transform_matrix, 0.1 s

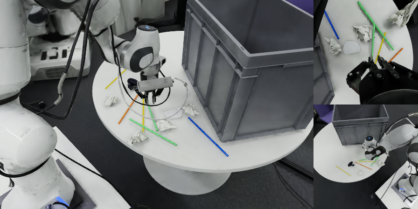R 513 76 88, 0 0 -100, -85 52 0, 22. Camera 1 -480 773, 52 52 -68, 70 -71 -1
matrix: -0.521 -0.854 -0.001 0.513 -0.854 0.521 -0.001 0.076 0.002 0.000 -1.000 0.088; gripper: 0.022

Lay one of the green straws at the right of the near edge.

matrix: -0.520 -0.854 0.002 0.513 -0.854 0.520 0.004 0.077 -0.004 0.000 -1.000 0.081; gripper: 0.023
